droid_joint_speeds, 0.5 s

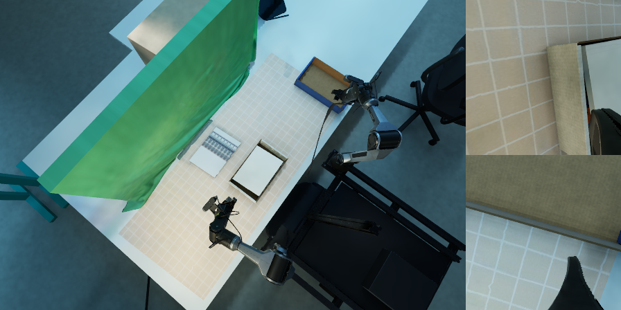R joints -46 86 -60 -4 53 28, 211 -541 138, 14 -24 -96, -95 -31 -6, 40. L joints 10 92 -65 -42 68 34, 336 241 147, 20 -57 -79, -10 -82 57, 0. Camera 319 238 1218, 13 -16 -98, -78 -63 0

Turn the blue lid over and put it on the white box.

[-0.23, 0.30, -0.27, -0.03, 0.10, 0.03, 0.60, 0.00, 0.00, 0.00, 0.00, 0.00, 0.00, 1.00]
